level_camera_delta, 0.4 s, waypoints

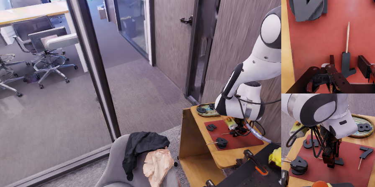R 443 824 592, 0 100 0, -10 0 99, 46. Camera 839, -6 64 77, 100 10 0

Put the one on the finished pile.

R500500501500500500454
